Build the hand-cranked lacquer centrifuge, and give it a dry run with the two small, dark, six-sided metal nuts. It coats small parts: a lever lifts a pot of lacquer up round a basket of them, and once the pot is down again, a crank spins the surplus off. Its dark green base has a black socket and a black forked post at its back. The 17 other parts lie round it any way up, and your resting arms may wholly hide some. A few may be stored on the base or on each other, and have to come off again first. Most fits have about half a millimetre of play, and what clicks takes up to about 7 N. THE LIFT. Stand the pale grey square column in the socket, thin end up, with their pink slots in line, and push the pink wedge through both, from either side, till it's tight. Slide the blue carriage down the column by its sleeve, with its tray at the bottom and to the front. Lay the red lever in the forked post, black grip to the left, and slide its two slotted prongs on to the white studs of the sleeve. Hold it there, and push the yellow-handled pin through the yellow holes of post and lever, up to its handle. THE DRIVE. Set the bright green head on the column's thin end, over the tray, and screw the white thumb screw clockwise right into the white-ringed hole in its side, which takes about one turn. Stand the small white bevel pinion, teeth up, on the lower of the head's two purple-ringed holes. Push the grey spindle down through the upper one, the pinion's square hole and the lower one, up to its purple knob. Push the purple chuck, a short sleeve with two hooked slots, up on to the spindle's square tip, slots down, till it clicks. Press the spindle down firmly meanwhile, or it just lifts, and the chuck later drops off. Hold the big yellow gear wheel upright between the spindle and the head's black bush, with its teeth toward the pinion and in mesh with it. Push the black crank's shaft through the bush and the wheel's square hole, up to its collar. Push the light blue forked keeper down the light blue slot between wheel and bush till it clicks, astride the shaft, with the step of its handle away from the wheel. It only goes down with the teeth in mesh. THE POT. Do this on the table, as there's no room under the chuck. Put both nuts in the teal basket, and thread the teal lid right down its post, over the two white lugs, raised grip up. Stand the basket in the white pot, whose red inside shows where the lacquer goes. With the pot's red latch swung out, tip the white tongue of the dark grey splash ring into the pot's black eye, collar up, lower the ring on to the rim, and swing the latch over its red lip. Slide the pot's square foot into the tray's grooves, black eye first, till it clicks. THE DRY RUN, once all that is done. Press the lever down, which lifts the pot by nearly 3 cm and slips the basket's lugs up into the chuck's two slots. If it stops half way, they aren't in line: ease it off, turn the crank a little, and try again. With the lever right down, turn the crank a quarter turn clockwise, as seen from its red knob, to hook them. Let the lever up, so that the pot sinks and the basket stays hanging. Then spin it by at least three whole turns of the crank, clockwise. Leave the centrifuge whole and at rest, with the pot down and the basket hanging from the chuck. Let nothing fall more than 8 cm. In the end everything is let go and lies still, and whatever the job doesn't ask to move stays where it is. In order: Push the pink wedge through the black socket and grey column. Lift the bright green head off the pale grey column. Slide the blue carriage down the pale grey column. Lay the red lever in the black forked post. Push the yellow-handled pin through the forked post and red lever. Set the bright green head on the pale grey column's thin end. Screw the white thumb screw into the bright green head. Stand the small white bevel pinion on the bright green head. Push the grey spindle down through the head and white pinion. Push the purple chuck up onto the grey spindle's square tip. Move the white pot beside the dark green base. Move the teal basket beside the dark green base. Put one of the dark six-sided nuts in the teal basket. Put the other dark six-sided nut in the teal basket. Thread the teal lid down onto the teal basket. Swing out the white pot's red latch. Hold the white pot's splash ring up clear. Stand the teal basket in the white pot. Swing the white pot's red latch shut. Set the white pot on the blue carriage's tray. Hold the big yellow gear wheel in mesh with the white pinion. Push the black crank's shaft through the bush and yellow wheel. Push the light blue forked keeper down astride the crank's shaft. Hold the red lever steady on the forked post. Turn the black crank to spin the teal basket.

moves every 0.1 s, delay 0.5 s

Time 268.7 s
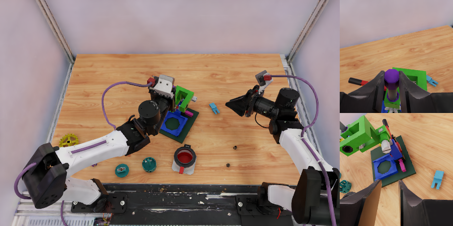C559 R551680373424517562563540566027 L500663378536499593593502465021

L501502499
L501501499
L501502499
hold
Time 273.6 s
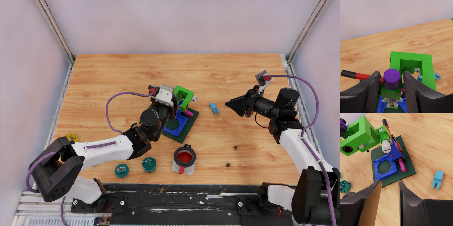C559 R551680373424517562563540566027 L500674378537498593593502463036

L495500492499499501540
L490500483498498501540
L485495473495497498528
L482494465492498494500
L471497475484493484500
L461502489477488474500
L449518500470481471500
L442529506466476470500
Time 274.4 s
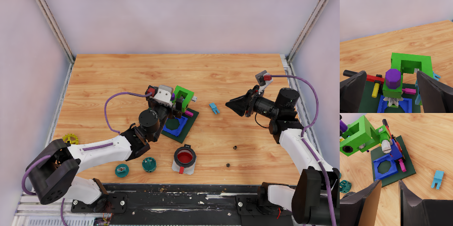C559 R551680373424517562563540566027 L499670375537497593593500463075

L438549505465473477500
L437566502465471484500
L437580496465470492500
L437585490465470497500
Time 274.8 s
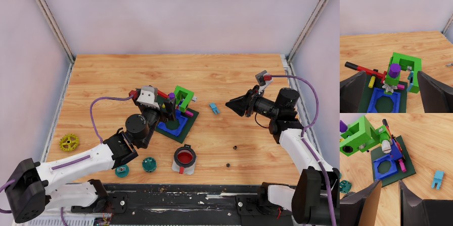C559 R551680373424517562563540566027 L489662368530501595592475471075

L434581482467469500500
L430579475468467502500
L428575465469465503500
L427572457469464505500
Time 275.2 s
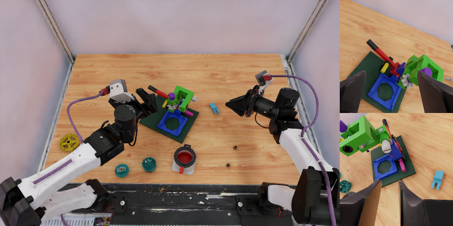C559 R551680373424517562563540566027 L468674371503528596587452512075

L426566447469463506500
L425561440470462508500
L429552434472462509500
L433544430473463510500
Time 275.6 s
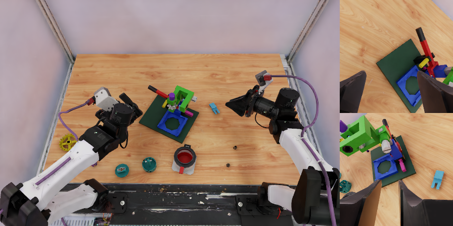C559 R551680373424517562563540566027 L451689367480550584579457544075

L442535432475466510500
L448528434477469511500
L461529446482476510500
L470532457486483509500
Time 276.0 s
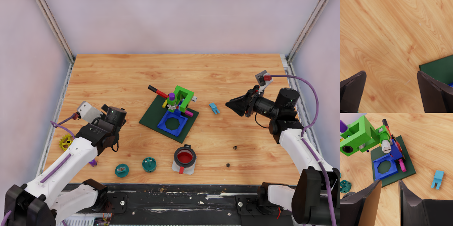C559 R551680373424517562563540566027 L432703355455568558558473577075

L479530469489489508500
L484526478491493507500
L488517486494496507500
L489511489495497506500
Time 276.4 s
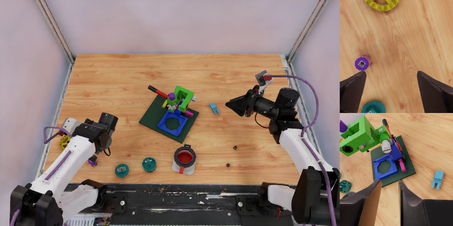C559 R551680373424517562563540566027 L419710341440574531533488594075

L489508490496497506500
L489507490495497506500
L489507489495498506500
L489506488495498507500
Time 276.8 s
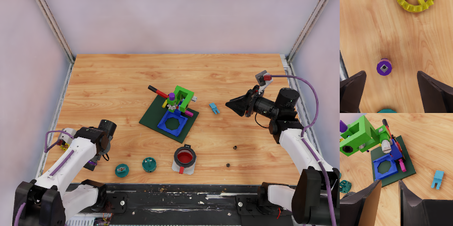C559 R551680373424517562563540566027 L416717336436574522527495596075

L491505489496498506500
L494503493497498504500
L497501496498499502500
L499500497
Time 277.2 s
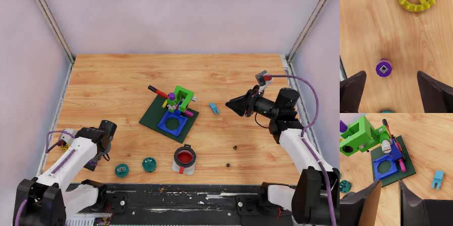C559 R551680373424517562563540566027 L415718336436574521526495596075

L499500497
L500500497
L500500497
hold
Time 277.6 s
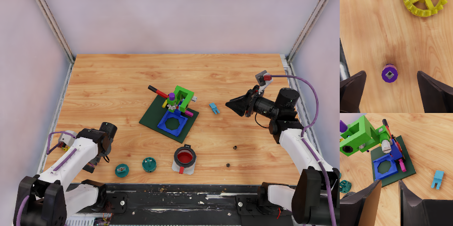C559 R551680373424517562563540566027 L413719334432571518524498597075

hold
hold
hold
hold
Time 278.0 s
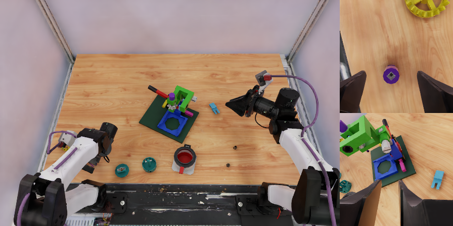C559 R551680373424517562563540566027 L413719334432571517524500597075

hold
hold
L501506501500501500483
L502511501500502499483
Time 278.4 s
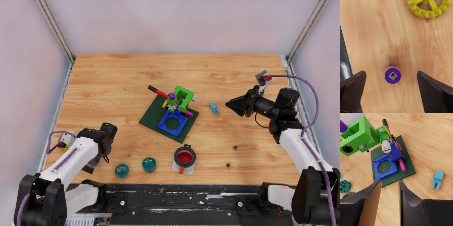C559 R551680373424517562563540566027 L413719333432571517524500597075

L501515501500502499488
L502516504
L503512507
L503511508
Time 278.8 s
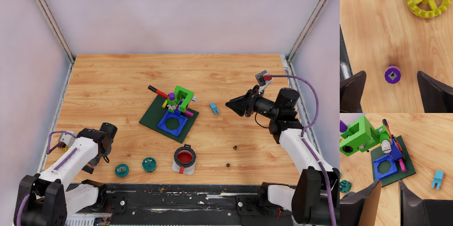C559 R551680373424517562563540566027 L413720333432571517524500597065

L503510508
L502511506
L502511506
L502511507
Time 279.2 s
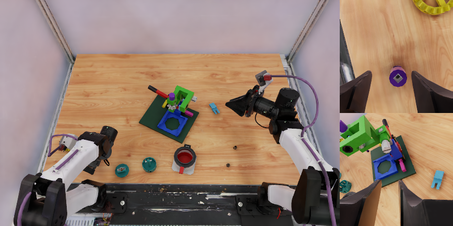C559 R551680373424517562563540566027 L413723331432571517525501597059

L503511507
L503509506
L503506506
L503503507
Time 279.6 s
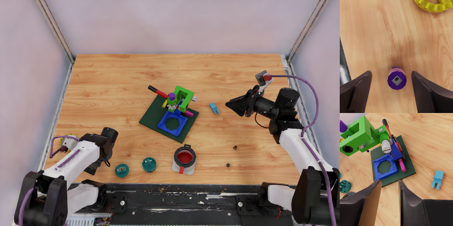C559 R551680373424517562563540566027 L413726332432571517525501597059

L503502506
L503502505
L502502505
L502502504
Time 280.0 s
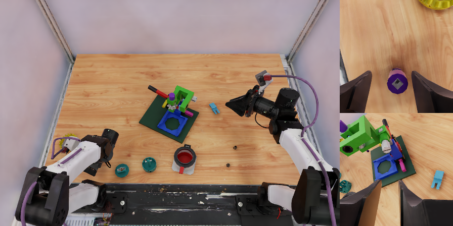C559 R551680373424517562563540566027 L412729332432571517525502597059

L502502502
hold
hold
L501501499499500499460
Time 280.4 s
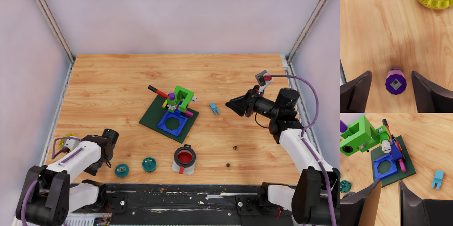C559 R551680373424517562563540566027 L413729333432571518526500597059

L501500499499500499460
L501500500500500499463
L500500500500500500485
L500500500500500500486
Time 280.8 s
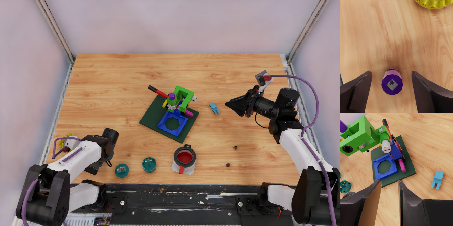C559 R551680373424517562563540566027 L413729333432571519526499597053

L500500500500500500486
hold
hold
hold
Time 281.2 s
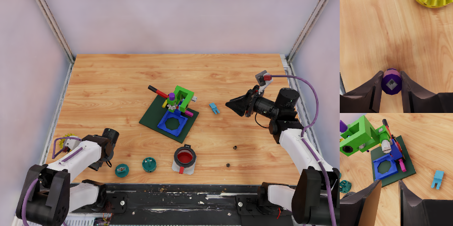C559 R551680373424517562563540566027 L413729333432571518526500597025

hold
L500490499499500500490
L500479498498500500490
L504469507498505497490
L508462518500510495490
L508473532499521494490
L507485541498530495490
L502492549498535499490
L500489560503538501490
L496489560506535505490
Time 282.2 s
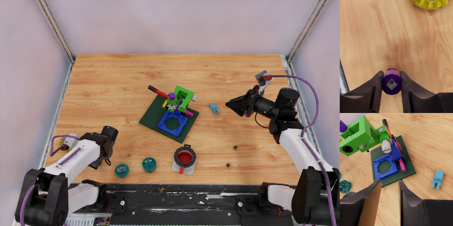C559 R551680373424517562563540566027 L414723336435573521528498596025

L492489557509532507490
L494500543509523507490
L496512529508515505490
L500515519506509503490
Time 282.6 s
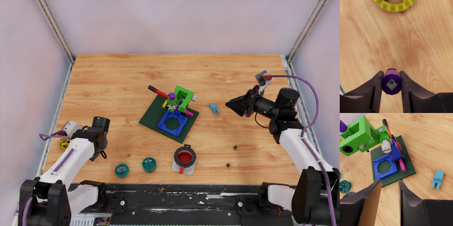C559 R551680373424517562563540566027 L414721345445577532551501586025

L501512516506505501490
L500501517507503501490
L500495517508501500490
L500493514507501500490
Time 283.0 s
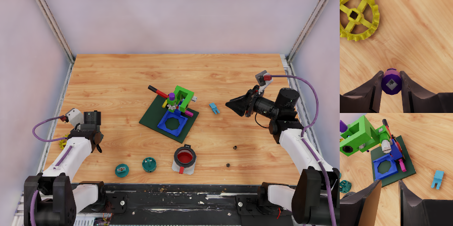C559 R551680373424517562563540566027 L412723354451574546570502571025

L500494512506500500490
L500494510505500500490
L500495509505500500490
L500495508504500500490
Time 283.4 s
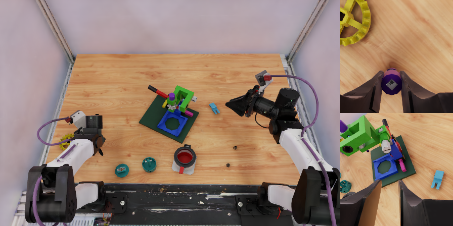C559 R551680373424517562563540566027 L412727356452574548573503568025

L500496506503500500490
L500498504
L500499502
hold
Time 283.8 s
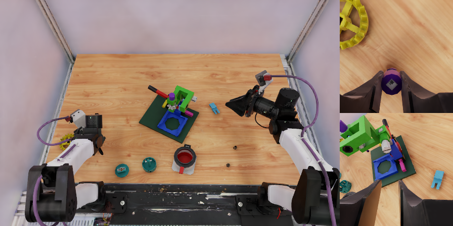C559 R551680373424517562563540566027 L412727357452573549573502568025

hold
hold
L501503500
L501505500
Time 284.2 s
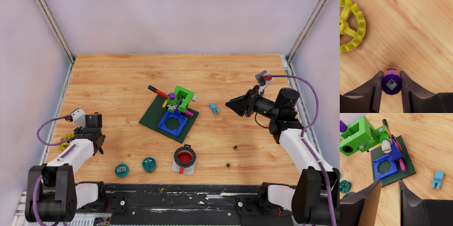C559 R551680373424517562563540566027 L412726358452572551573500568025

L501506500
L501508500
L501510499501499500490
L501509498
L501506498
L501502500
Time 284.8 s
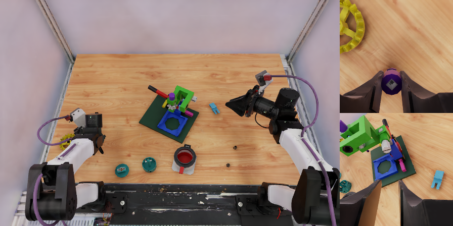C559 R551680373424517562563540566027 L412727359452572551573500568025

hold
L501502499
L500502498
L500502497
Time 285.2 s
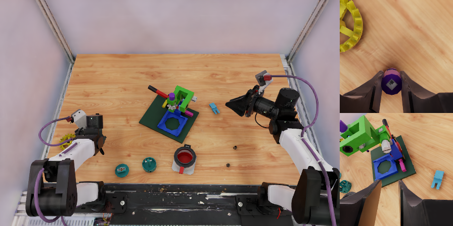C559 R551680373424517562563540566027 L412729358452572551573500568025

L499501498
hold
hold
L500501498
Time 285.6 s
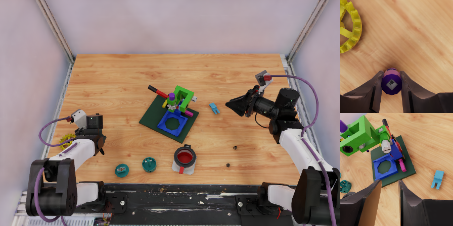C559 R551680373424517562563540566027 L412729359452571551573499568025

L500501498
L500501498
hold
hold
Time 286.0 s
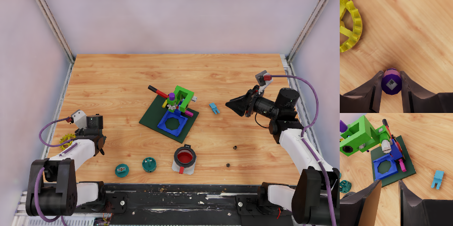C559 R551680373424517562563540566027 L412729359452571551572499569025

hold
hold
hold
hold
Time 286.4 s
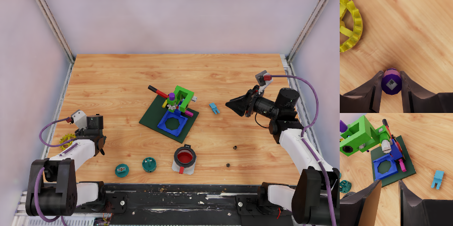C559 R551680373424517562563540566027 L412729359452571551572499569025

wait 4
L500501499499500501516
L500501498499500501516
L500501499499500500514
L499498501
L499496504
L499496505
L500496505
L500496505
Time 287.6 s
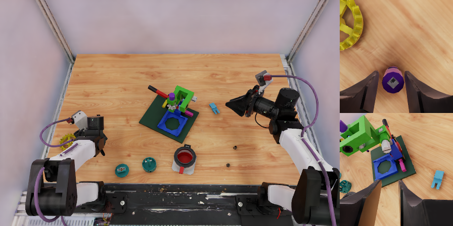C559 R551680373424517562563540566027 L413730357452572550572501569040

L500496505
L500496505
L500496505
L500497504
L500499502
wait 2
L500491500499500500536
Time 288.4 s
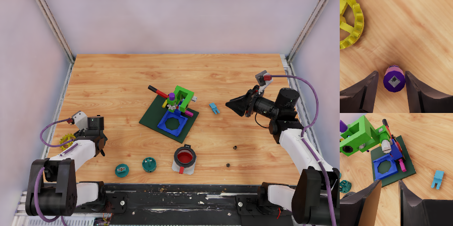C559 R551680373424517562563540566027 L413730358452572550572500569040

L500483498498500500536
L494467499502496505525
L488457498505492509500
L487468496510487519500
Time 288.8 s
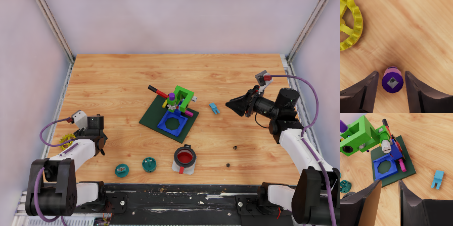C559 R551680373424517562563540566027 L413729358452572551572500569040

L489482495513484526500
L494494491516483530500
L494495488521482530500
L495490488525484526500
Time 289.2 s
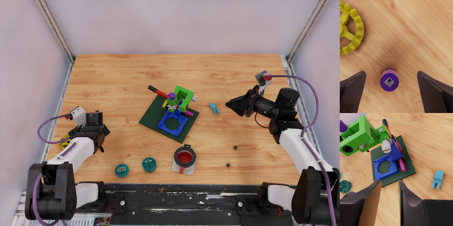C559 R551680373424517562563540566027 L411719361447566553570499571075

L498485490529486522500
L497494492523489515500
L497505493516492510500
L494510494510494505500
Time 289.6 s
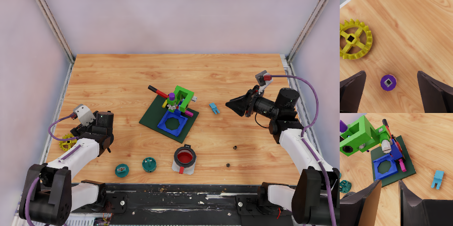C559 R551680373424517562563540566027 L413718360429544555564508577075

L494511494506496504500
L496505494505497502500
L496501494503497502500
L496499494501498502500
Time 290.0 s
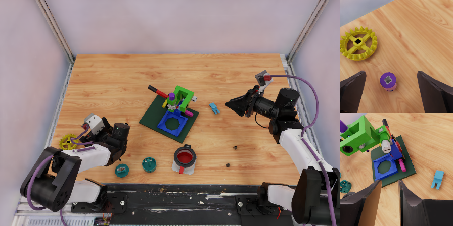C559 R551680373424517562563540566027 L414719359421523556559503581075

L496500493
L497500493
L497500493
L497501493
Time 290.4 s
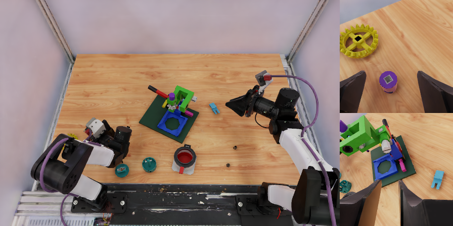C559 R551680373424517562563540566027 L413721359419520556557500582075

L497501493
L497502494
L498501497
hold
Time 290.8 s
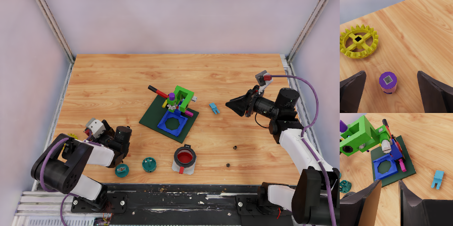C559 R551680373424517562563540566027 L413720359419519555556499583075

hold
hold
L500504502495500498500
L499508503491501496500
